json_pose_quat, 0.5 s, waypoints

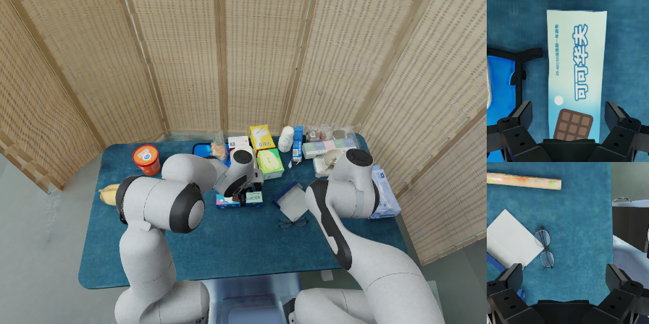R 325 -260 295, -2 0 -100, -100 1 2, 85. L 479 41 56, 0 0 -100, -99 -12 0, 74. Camera -84 47 1225, 54 -1 -84, 3 -100 3
{"right": {"position": [0.325, -0.260, 0.295], "rotation": [0.006, 0.704, -0.710, -0.008], "gripper": 0.085}, "left": {"position": [0.479, 0.041, 0.056], "rotation": [0.001, 0.749, -0.662, 0.003], "gripper": 0.074}}

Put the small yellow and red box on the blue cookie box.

{"left": {"position": [0.452, 0.252, 0.091], "rotation": [0.002, 0.675, -0.737, -0.002]}}
